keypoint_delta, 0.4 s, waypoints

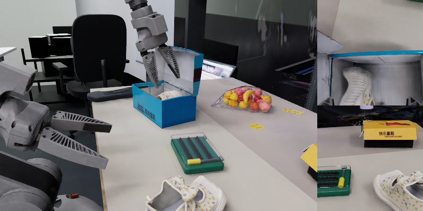R -102 233 421, 92 38 12, 13 1 -99, 119. L 28 214 825, 35 93 -5, -84 29 -46, 74. Camera 358, 0 35 94, 100 0 0

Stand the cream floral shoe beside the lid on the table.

L518522503504500505496502500
